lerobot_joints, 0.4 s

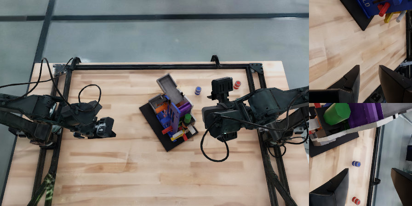R joints 16 85 93 -84 39 -5, 30 -164 305, 56 35 -75, 76 13 63, 49. L joints -9 58 49 -40 -2 -85, -39 169 214, -6 -67 -74, -19 -72 67, 22. Camera -310 11 1041, 43 1 -90, 0 -100 -1
{"right_j1.pos": 15.8, "right_j2.pos": 85.1, "right_j3.pos": 93.0, "right_j4.pos": -84.0, "right_j5.pos": 38.7, "right_j6.pos": -5.2, "right_grip.pos": 60, "left_j1.pos": -8.6, "left_j2.pos": 58.2, "left_j3.pos": 49.5, "left_j4.pos": -39.6, "left_j5.pos": -2.0, "left_j6.pos": -85.1, "left_grip.pos": 27}

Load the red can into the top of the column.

{"right_j1.pos": 11.9, "right_j2.pos": 84.7, "right_j3.pos": 92.7, "right_j4.pos": -84.1, "right_j5.pos": 39.5, "right_j6.pos": -5.0, "right_grip.pos": 62, "left_j1.pos": -8.6, "left_j2.pos": 54.7, "left_j3.pos": 49.8, "left_j4.pos": -45.2, "left_j5.pos": -1.3, "left_j6.pos": -84.8, "left_grip.pos": 26}
